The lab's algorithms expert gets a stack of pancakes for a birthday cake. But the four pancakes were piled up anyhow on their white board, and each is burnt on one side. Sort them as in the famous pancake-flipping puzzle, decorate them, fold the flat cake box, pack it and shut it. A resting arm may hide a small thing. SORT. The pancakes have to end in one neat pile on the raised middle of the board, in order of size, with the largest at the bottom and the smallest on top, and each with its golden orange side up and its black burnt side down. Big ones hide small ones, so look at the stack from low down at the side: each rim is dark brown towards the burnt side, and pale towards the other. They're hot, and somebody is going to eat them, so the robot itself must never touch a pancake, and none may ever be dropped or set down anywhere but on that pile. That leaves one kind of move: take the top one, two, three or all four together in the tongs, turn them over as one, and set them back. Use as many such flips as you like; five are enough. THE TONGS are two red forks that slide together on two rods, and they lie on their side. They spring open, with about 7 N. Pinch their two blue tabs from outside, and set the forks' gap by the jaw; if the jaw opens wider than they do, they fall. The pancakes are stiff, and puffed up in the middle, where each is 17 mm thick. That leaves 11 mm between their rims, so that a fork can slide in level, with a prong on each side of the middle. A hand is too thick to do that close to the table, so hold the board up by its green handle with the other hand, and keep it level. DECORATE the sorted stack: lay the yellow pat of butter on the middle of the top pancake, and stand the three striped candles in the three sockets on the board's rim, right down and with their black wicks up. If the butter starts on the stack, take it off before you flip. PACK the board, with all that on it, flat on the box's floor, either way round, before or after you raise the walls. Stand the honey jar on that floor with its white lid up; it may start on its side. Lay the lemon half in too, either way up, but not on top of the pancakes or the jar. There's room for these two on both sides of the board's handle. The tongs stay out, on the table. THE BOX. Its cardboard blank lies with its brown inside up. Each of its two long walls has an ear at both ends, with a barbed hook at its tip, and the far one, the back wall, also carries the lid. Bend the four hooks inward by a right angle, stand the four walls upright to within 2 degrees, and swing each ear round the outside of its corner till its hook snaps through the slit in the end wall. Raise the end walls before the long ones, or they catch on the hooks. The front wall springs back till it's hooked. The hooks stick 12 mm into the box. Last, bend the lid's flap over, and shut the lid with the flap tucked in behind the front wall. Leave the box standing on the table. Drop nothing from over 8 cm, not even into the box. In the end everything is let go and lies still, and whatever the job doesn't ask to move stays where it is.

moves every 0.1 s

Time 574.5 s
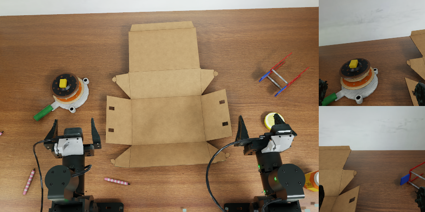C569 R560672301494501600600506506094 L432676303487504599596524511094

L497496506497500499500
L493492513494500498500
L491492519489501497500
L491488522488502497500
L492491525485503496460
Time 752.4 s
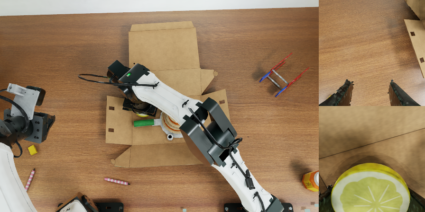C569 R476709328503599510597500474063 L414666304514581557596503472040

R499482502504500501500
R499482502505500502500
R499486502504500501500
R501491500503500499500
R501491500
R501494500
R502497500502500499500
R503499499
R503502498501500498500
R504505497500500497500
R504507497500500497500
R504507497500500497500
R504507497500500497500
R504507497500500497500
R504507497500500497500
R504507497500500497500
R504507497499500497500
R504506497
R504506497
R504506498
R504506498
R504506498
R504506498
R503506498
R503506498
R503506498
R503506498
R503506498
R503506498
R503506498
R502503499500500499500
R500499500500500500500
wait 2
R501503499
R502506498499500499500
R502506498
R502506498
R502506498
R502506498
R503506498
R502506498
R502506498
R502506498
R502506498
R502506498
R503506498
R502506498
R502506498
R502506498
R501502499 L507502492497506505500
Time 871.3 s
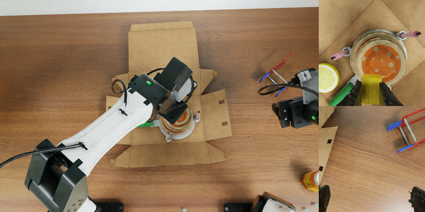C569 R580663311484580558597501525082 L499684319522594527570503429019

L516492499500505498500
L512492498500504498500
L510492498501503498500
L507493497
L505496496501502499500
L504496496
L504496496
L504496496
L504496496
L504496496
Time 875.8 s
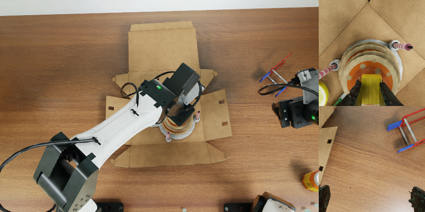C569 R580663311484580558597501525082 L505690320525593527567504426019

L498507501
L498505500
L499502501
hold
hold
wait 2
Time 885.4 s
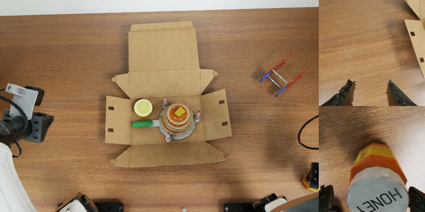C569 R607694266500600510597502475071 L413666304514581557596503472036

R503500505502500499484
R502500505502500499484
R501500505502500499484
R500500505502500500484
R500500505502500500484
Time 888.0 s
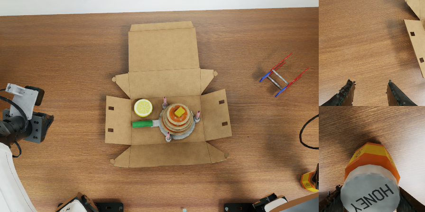C569 R606691266500600509597502474049 L413666304514581557596503472036

R514457512506498493492
R511458523507496490492
R508461534507493488492
R500455547510490485490
R494449553513489484490
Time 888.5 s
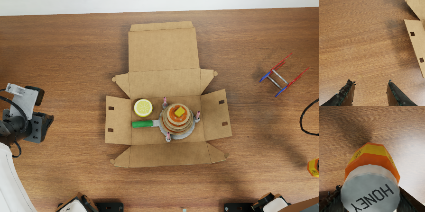C569 R606679276507599514599495486049 L413666304514581557596503472036

R486442553517489484490
R481439552519490485490
R472439547520490488490
R467439544520491490490
R462439538521491493490
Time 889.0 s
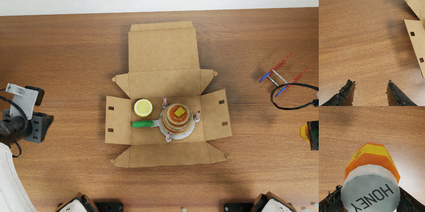C569 R593662293515593534598482505049 L413666304514581557596503472036

R459439534522491495490
R453440529521490499490
R449442525521489501490
R453449521518490503490
R458456516515492504490
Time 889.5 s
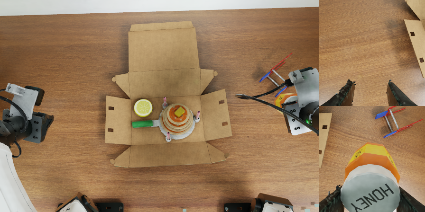C569 R573647302506584553596480521049 L413666304514581557596503472036

R462461514513493505490
R474469511510496504490
R473472511508496504490
R467473511507495505490
R460470512508492506490
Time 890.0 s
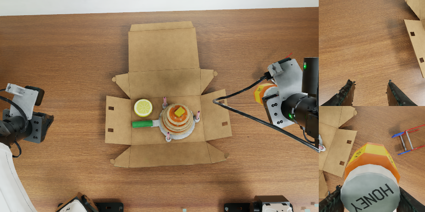C569 R560641305495582557593483532049 L413666304514581557596503472036

R470473510508495506490
R469477509506495506490
R464480510504494506490
R457480511502492507490
R467481509503495506490
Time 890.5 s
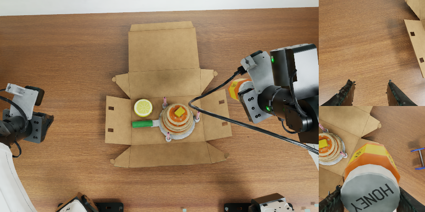C569 R547639308485583554590489543049 L413666304514581557596503472036

R467484508502496505490
R463487507501495505490
R457490509500494505490
R467490508501496505490
R467491507501497504490
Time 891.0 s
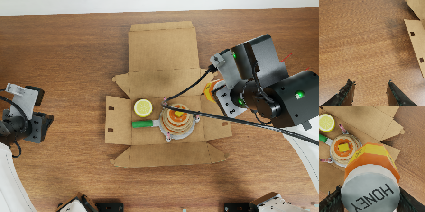C569 R533642310479587545586494551049 L413666304514581557596503472036

R464493506500496503490
R457496506498495503490
R467496506499497503490
R468497504500498502490
R465499503500497502490
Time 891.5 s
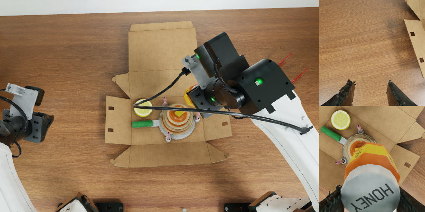C569 R520647311477591536581497558048 L413666304514581557596503472036

R459502502498496502490
R468501504499497502490
R469502502499498501490
R466503500499497501490
R461508498498496500490
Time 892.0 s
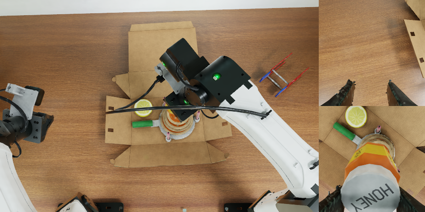C569 R507655310480594526577499563048 L413666304514581557596503472036

R469505500498498501490
R470507499499498500490
R469508497499498500490
R464513494498497499490
R470508498499498500490
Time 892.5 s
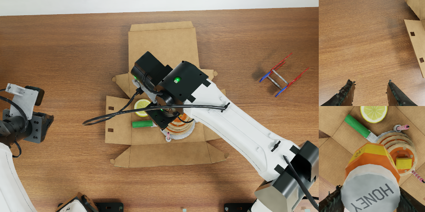C569 R497665307486598516574500568048 L413666304514581557596503472036

R472510498499498499490
R472512496499498499490
R471515494498498498490
R475514495499498499490
R477509498500499500490
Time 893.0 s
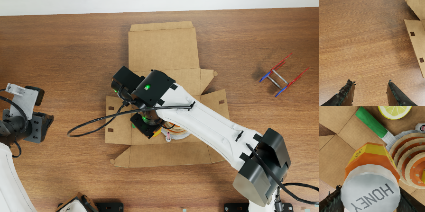C569 R489675303493599508571499570048 L413666304514581557596503472036

R480504499500500501490
R481503499501500501490
R482501500501499502490
R483499501
R484497502502499503490
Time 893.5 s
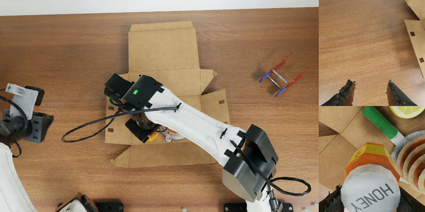C569 R486680302497600505570498571048 L413666304514581557596503472036

R485496501502500503490
R486494502502500503490
R487492503502500504490
R490489505503500504490
R494488504503500504490
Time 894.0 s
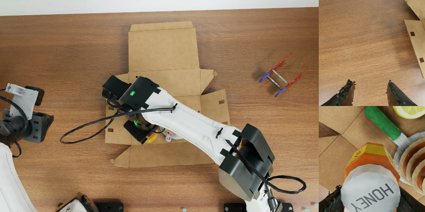C569 R485682301497600505570498571048 L413666304514581557596503472036

R496487505503501504490
R496487504503501504490
R496487504503500504490
R495487504503500504490
R495487504503500504490
R495487504503500504490
R495487504503500504490
R495487504503500504490
R495488504503500504490
R495488504503500504490
R496489503502500503490
R497490503502500503490
R497490502502500503490
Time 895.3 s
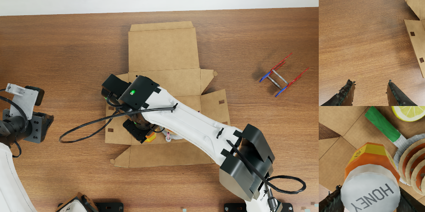C569 R484681302497600505570499571048 L413666304514581557596503472036

R497492501502500503490
R497492501502500503490
R498492502502500503490
R498492502502500503490
R498492501502500502490
R499492501
R498492502502501503490
R498492502502500503490
R498492502502500503490
R498492501
R498500502
R498507503
R499508502
R501511499
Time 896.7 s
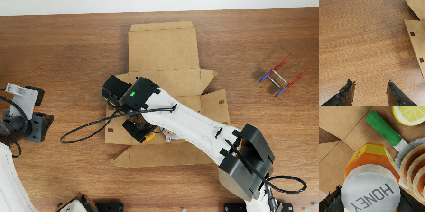C569 R483683302495600507570499571048 L413666304514581557596503472036

R500511500
R501512500
R501511499
R502511499
R501509499
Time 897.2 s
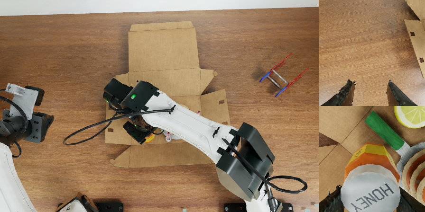C569 R483687303494600507570499571048 L413666304514581557596503472036

R502510499
R501511500
R502510499
R502507499
R502506499
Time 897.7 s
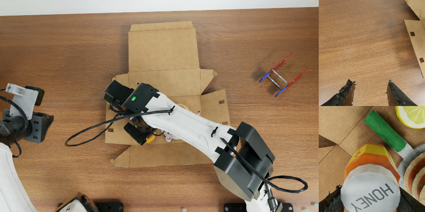C569 R483689303494600507570499571048 L413666304514581557596503472036

R501505499
R501504499
R502504499
R502504499
R502504499
R501504500
R501504500
R501503500
R501503500
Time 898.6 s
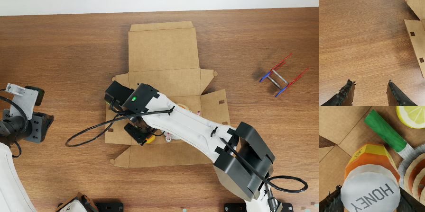C569 R483689303494600507570499571048 L413666304514581557596503472036

R501503500
R501501499
R501500500
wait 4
R500500503
R499501506
R499502506
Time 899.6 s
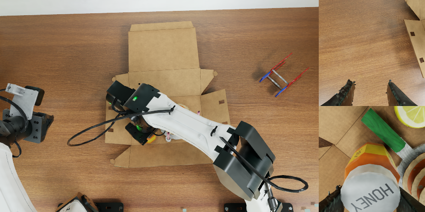C569 R484690303495600507570499571048 L413666304514581557596503472036

R498504506
R497506506
R497509505
R498512504
R499512502
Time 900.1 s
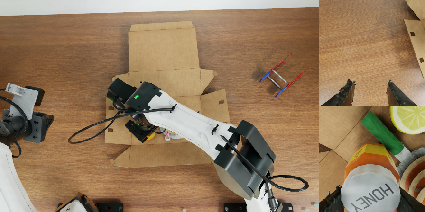C569 R483690305492599509570499571048 L413666304514581557596503472036

R500512500
R501511499498500497490
R501511499498500497490
R501511499498500498490
R501511499498500498490
R501510499498500497490
R500509499498500498490
